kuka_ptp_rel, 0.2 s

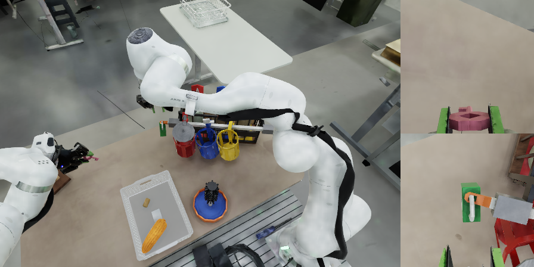R joints 3 34 46 -59 -32 89 58, 631 -75 298, 16 -5 -99, -27 -96 0, 30. L joints -14 7 6 -118 -50 142 10, 647 252 151, 35 -50 -79, 23 -78 59, 32. Camera 21 49 943, 53 -27 -80, -45 -89 0

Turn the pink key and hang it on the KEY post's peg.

R: PTP_REL {A1 0.05, A2 0.00, A3 -0.04, A4 0.02, A5 0.00, A6 0.00, A7 -0.01}
R: GRIP(30.2)
L: PTP_REL {A1 -1.01, A2 -1.77, A3 1.49, A4 -1.78, A5 11.14, A6 2.99, A7 -8.78}
L: GRIP(0.0)
